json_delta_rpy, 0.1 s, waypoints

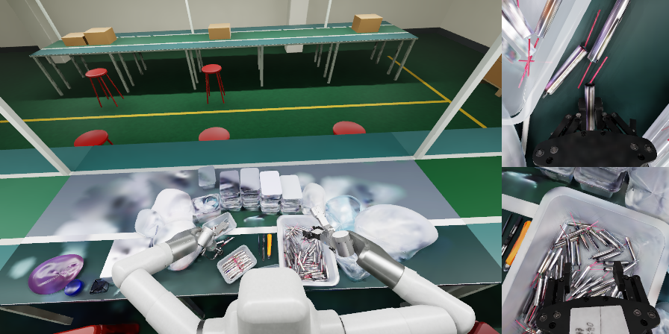R 420 -233 190, 62 23 -75, 35 -94 0, 50. L 405 243 11, 16 -8 -98, -49 -87 0, 10. Camera -68 36 1161, 69 1 -72, -2 -100 -3

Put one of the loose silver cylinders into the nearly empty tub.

{"right": {"position": {"x": -0.1, "y": 0.0, "z": -0.1}, "rotation": {"roll": 0.0, "pitch": 0.0, "yaw": 0.1}}, "left": {"position": {"x": -1.2, "y": 1.1, "z": 56.5}, "rotation": {"roll": -0.2, "pitch": 0.3, "yaw": 0.0}, "grip": 0.00}}
